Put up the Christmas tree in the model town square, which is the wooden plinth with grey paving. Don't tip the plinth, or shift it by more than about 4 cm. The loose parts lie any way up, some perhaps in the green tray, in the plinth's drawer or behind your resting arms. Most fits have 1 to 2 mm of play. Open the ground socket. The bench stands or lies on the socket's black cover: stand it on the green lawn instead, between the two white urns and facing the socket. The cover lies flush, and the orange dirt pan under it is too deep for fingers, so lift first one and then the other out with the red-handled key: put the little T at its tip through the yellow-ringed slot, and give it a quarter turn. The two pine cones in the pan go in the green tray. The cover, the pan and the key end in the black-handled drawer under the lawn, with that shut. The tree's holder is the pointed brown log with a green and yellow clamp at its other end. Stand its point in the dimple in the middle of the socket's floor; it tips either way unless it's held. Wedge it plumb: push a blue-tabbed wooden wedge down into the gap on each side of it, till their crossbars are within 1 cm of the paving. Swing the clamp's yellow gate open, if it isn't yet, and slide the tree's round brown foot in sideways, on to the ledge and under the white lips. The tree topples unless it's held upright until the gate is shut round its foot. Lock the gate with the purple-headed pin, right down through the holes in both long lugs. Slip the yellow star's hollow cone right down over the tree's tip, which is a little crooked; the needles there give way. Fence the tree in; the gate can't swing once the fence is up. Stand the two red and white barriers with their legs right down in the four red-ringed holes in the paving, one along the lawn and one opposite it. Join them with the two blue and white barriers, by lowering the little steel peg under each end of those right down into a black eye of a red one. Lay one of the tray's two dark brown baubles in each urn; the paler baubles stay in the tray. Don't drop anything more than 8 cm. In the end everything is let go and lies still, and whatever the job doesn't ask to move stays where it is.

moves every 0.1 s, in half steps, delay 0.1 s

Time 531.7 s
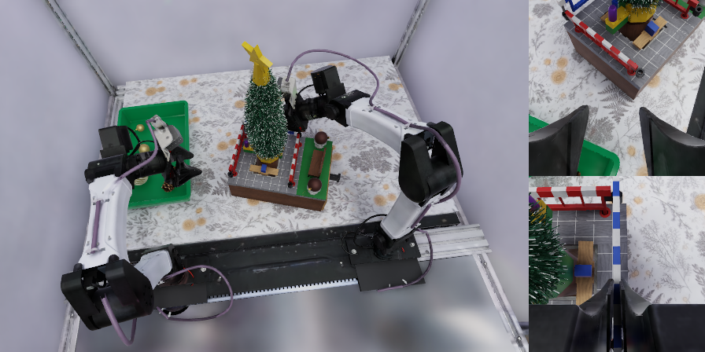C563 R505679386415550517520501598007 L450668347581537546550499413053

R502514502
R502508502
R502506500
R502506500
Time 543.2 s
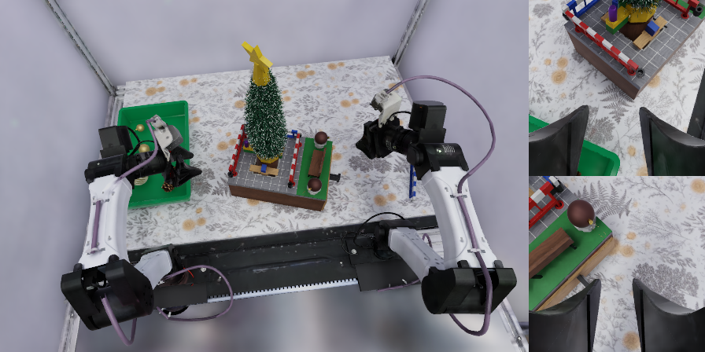C563 R568671362460557572588501548034 L450668347581537546550500413053

R637604436480566500500
R635602435482564500500
R634594437486562498500
R634588439492560497500
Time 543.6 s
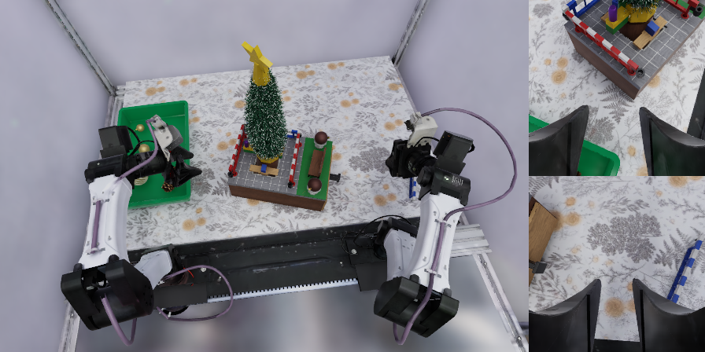C563 R592682353494560580600499508034 L450668347581537546550500413053

R626584442494556497500
R617578447496550496500
R574574467498530498500
R538576484498514502500
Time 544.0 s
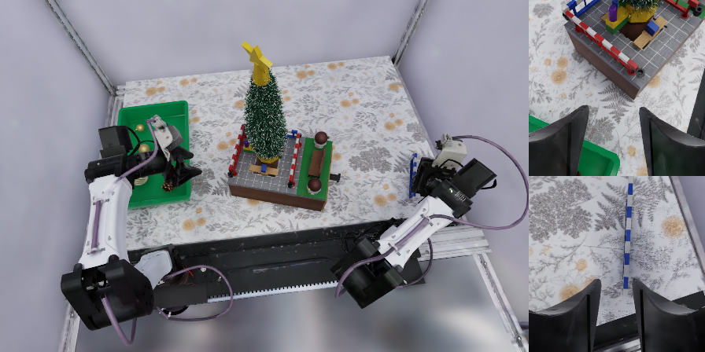C563 R612692343522562575597496475034 L450668347581537546550500413053

R505564495499502508500
R490546499499498510500
R492526499501498508500
R492522501501498506500
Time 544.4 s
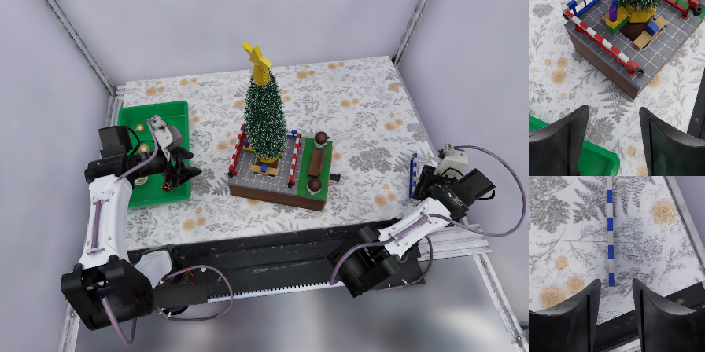C563 R613698342522564574596496474034 L450668347581537546550500413053

R492522501501498508500
R492522499499498508500
R490522499499500508500
R490524499499498508500
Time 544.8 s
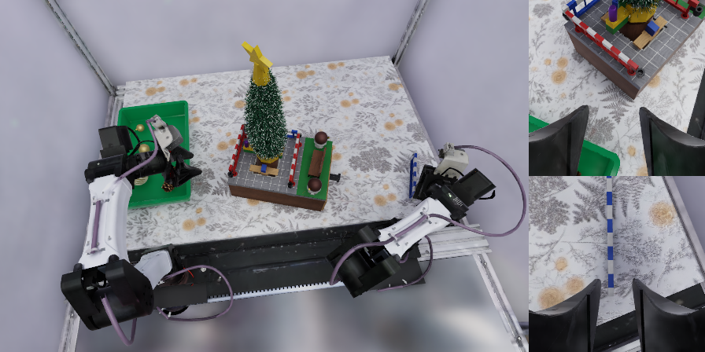C563 R613698342522563574597496474034 L450668347581537546550500413053

R490522499499500508500
R494514499499500506500
R498504500
hold
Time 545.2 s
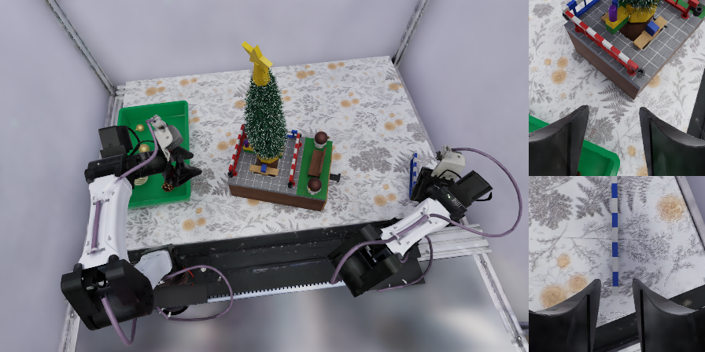C563 R612701342520565574597499475034 L450668347581537546550500413053

hold
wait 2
R508508515509502495500
R516514532517502490500
R516532536517502490500
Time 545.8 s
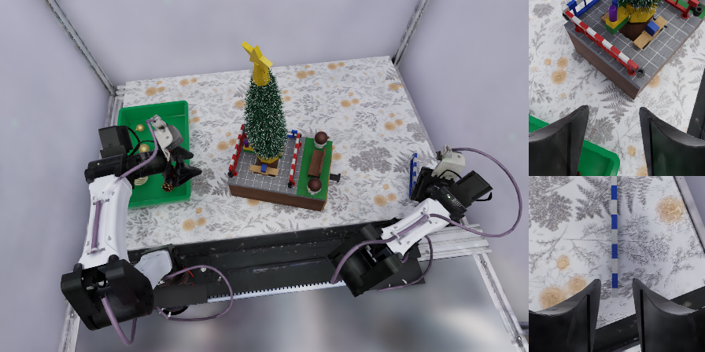C563 R613702343521563575597499474034 L450668347581537546550500413053

R516536534515502492500
R511536529509500495500
R508538521502500498500
R502526514
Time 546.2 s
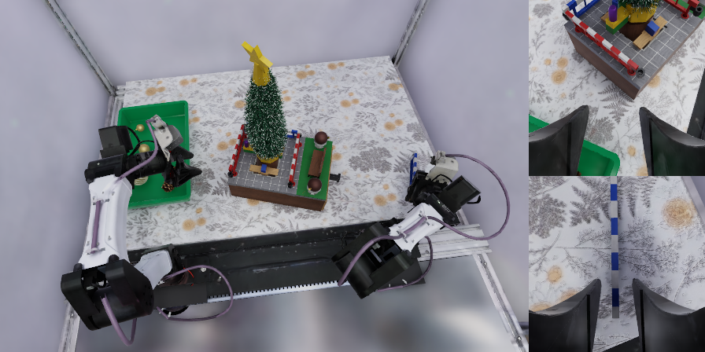C563 R612710346520560577597500475034 L450668347581537546550500413053

R501512506498500498500
R504502502
R506496503
R506496503
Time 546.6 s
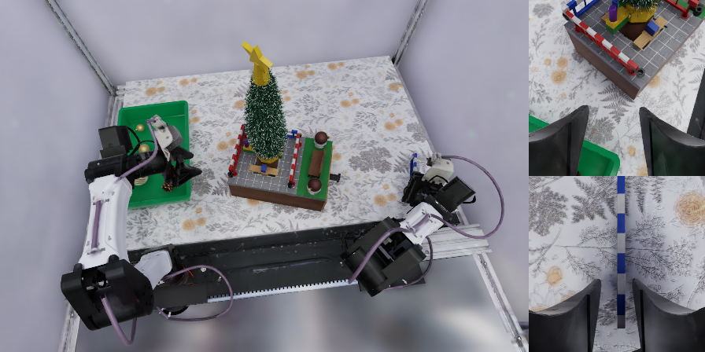C563 R612713347518561577597502476034 L450668347581537546550500413053

R506496501
R506498501
R506498501
R504498500
R504498500
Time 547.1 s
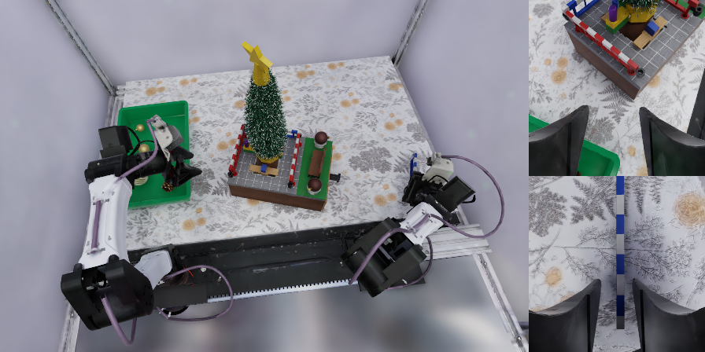C563 R612713347519561577597501476034 L450668347581537546550500413053

R504496500
hold
hold
hold
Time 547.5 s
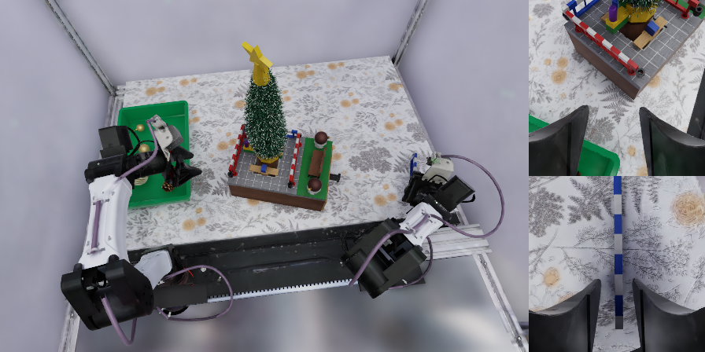C563 R612713347520561576597500475034 L450668347581537546550500413053

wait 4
R502494504
R501490508
R501492506
R503492506
R506494503500502500466
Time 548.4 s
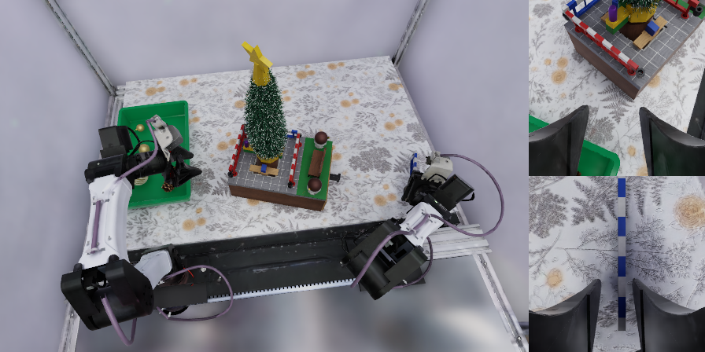C563 R612713347519561577597500476034 L450668347581537546550500413053

R506494503500502500466
R506494503500502500477
R506494503500502498494
R506494503502502498494
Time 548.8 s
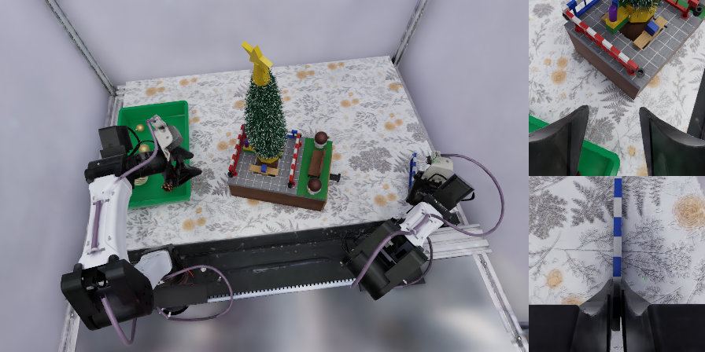C563 R612712348520561577597500475007 L450668347581537546550500413053

R504494500502500498494
R504496500
hold
R498482498500500502494
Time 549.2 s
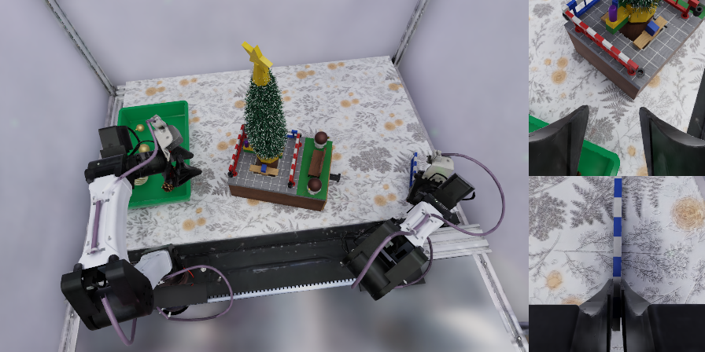C563 R612712348520561577597500475007 L450668347581537546550500413053

R493466495498498504494
R494446497498498502494
R494438497500498502494
R491466493
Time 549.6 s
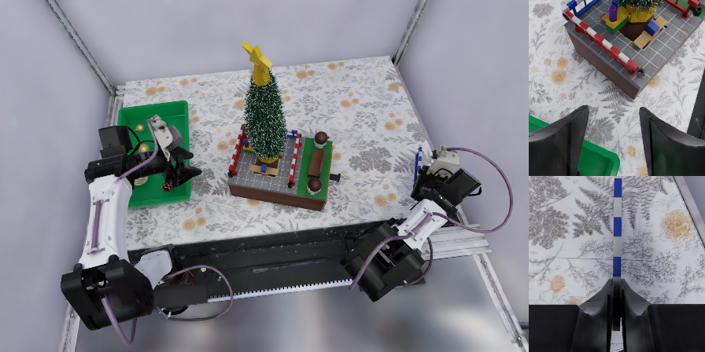C563 R614703349522558578597498475007 L450668347581537546550500413053

R485494488495500507494
R482516486493498511494
R481518488493498509494
R485514490495498507494
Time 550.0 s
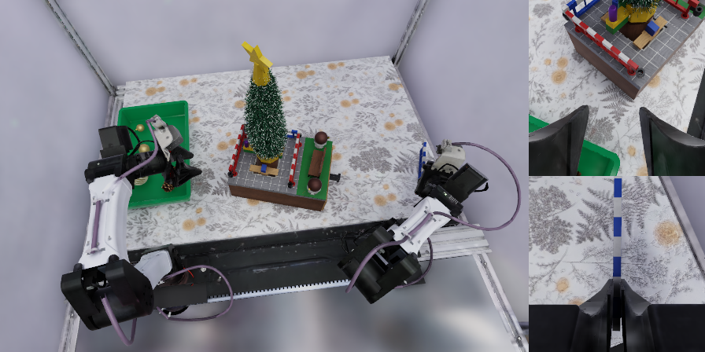C563 R614700349521559578597498475007 L450668347581537546550500413053

R489512493495500505494
R491510493
R493506495
R496504496
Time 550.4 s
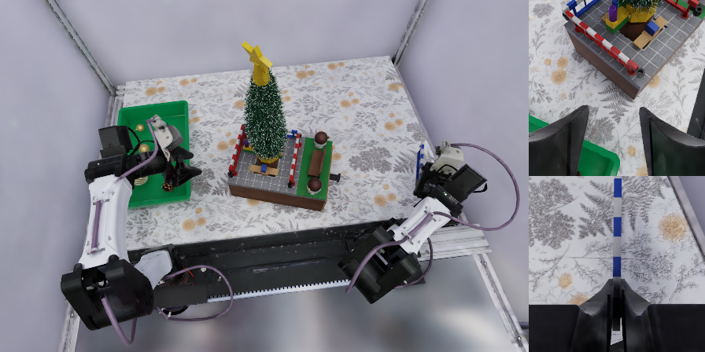C563 R613701348520561577597500475007 L450668347581537546550500413053

R498504498
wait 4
R486496500500494502494
R470488500500490504494
R448472500498480504494
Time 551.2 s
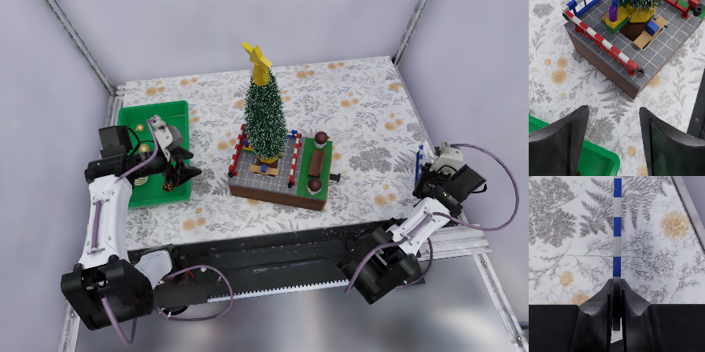C563 R612702347519562576597501475007 L450668347581537546550500413053

R429454502498472502494
R403424507500460500494
R384408506500454498494
R369400503498448500494
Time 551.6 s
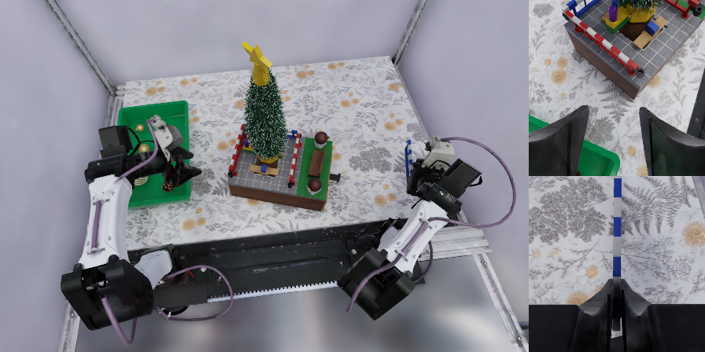C563 R599692350505560580600499495007 L450668347581537546550500413053

R368402496496452502494
R378402494494454501494
R386402493494458499494
R409388489494464499494
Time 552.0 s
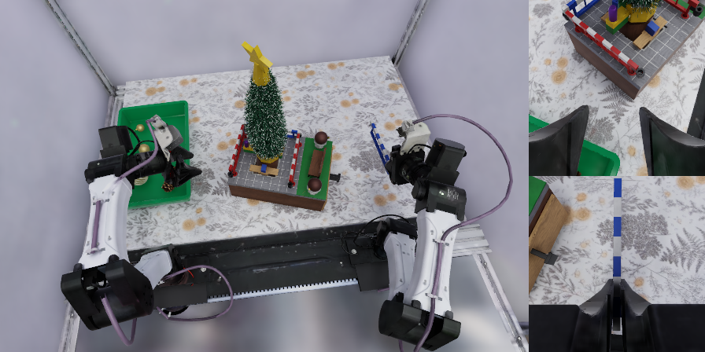C563 R576674351478557579595496530007 L450668347581537546550500413053

R423376485496468498494
R430370476500466498494
R424372465504458496494
R404406440504442496494
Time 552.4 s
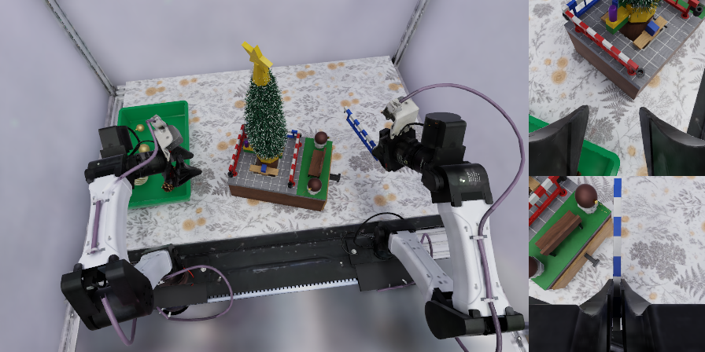C563 R562652349459555573585494552007 L450668347581537546550500413053

R392434425503430494494
R386468412505424495494
R386480412507422495494
R373498435510430499494
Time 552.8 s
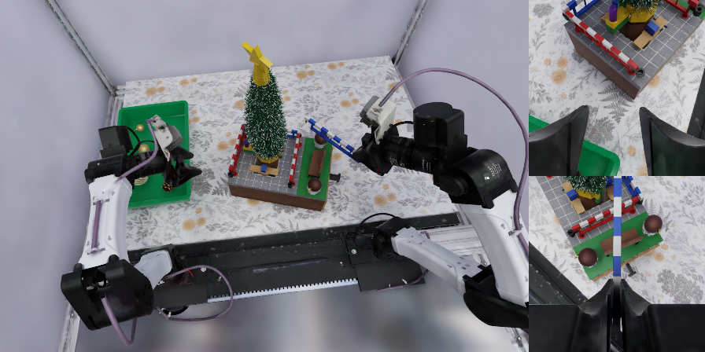C563 R543644334432554549553491584007 L450668347581537546550500413053

R360508461510440503494
R348532506509460505494
R342556538507476507494
R353582553505490505494
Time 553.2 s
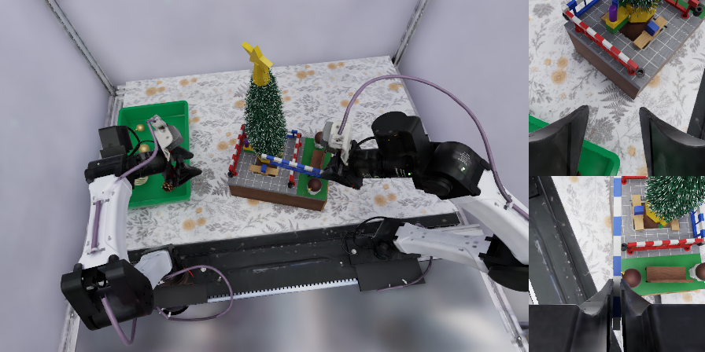C563 R523651328422557525524490597007 L450668347581537546550500413053

R365588552505494505494
R389578539507494507494
R406562531507496511494
R435548537509496513494
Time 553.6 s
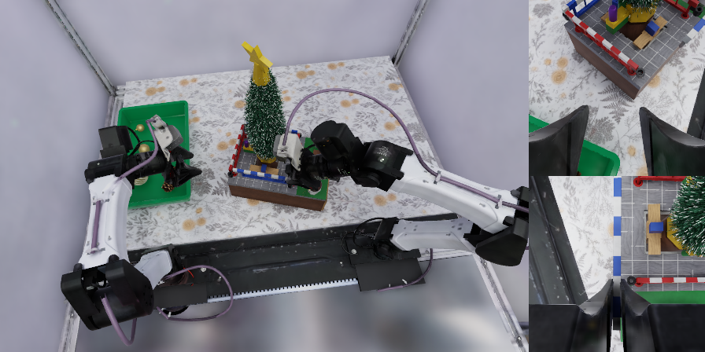C563 R507669334425563519518492598007 L450668347581537546550500413053

R457544543509496511494
R478536546507500509494
R488530547507500509494
R494518534505500505494
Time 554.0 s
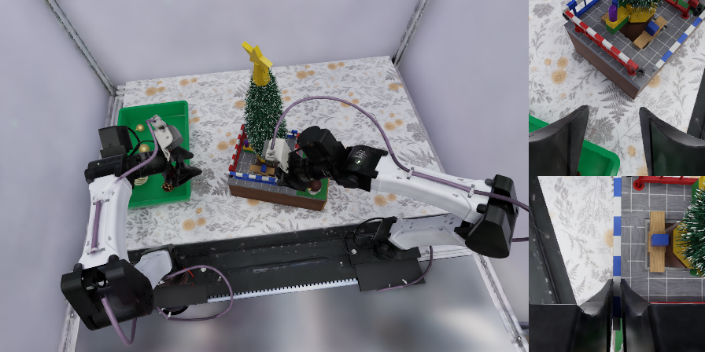C563 R504677338424563519519493598007 L450668347581537546550500413053

R498512518504500502494
R495504509
R495500505
R495500505
